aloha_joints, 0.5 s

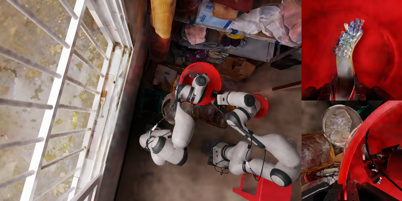R joints 77 -32 -37 -131 -12 121 -108, 392 -13 836, 12 30 -94, 42 85 33, 5. L joints 24 -19 -45 -133 -23 123 -17, 442 93 715, 5 -13 -99, 15 -98 14, 34. Camera 138 382 2176, 9 3 -100, 22 -98 -1
[0.419, -0.332, -0.793, -2.323, -0.408, 2.141, -0.302, 0.38, 1.347, -0.558, -0.641, -2.278, -0.210, 2.117, -1.882, 0.06]

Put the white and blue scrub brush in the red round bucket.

[0.428, -0.340, -0.807, -2.366, -0.397, 2.199, -0.331, 0.62, 1.347, -0.557, -0.641, -2.278, -0.209, 2.117, -1.882, 0.00]
